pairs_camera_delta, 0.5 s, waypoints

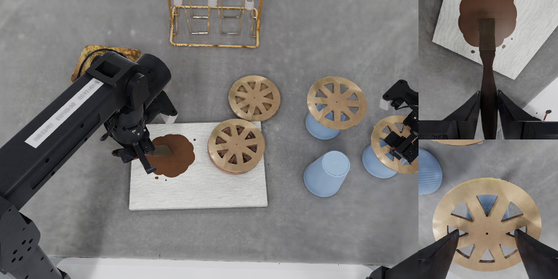R 394 5 789, 0 40 92, 73 -62 27, 65. L -154 23 764, -12 45 88, 50 80 -34, 20. Camera 856, -1 -38 -93

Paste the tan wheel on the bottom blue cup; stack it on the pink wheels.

R: position x=-11 y=-11 z=-27 rotation rx=+0.7 ry=-1.9 rz=+0.1 grip=-13 | L: grip=-20
